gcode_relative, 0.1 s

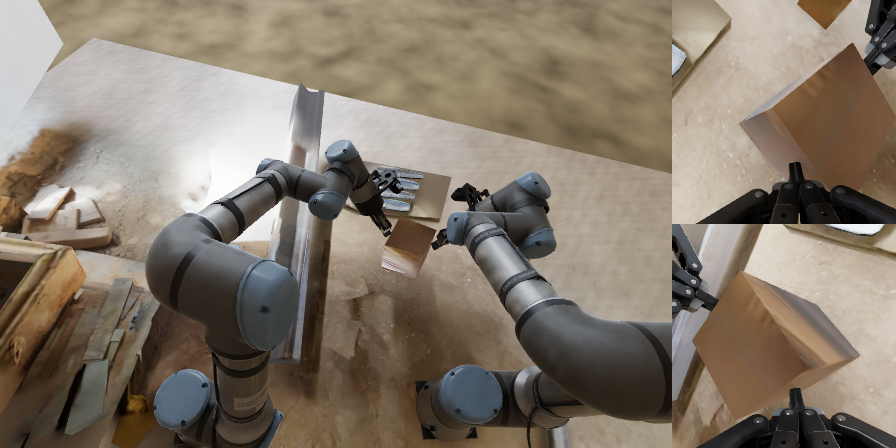R 399 -310 163, 1 53 -85, 37 -79 -49, 0. L 444 -174 161, -17 -46 -87, -87 -34 35, 1. Camera -151 9 1063, 57 -3 -82, -2 -100 3

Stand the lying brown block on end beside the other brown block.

T1 G91 G1 X2.3 Y-0.9 Z-0.2
T2 G91 G1 X2.2 Y-0.7 Z-0.8 A0.0 B0.0 C0.0 S0.3
